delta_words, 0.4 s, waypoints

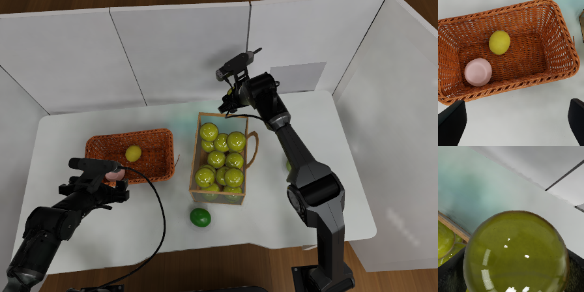R 50 711 503, -16 88 45, 83 -12 55, 63. L -301 703 234, 6 80 60, 99 0 -11, 87. Camera 956, -1 90 43, 100 1 0

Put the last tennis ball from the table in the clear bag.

R left 80 down 29 near 112 tipnear 3 ccw 17 tipright 2 close 13 L right 0 tipaway 0 open 1
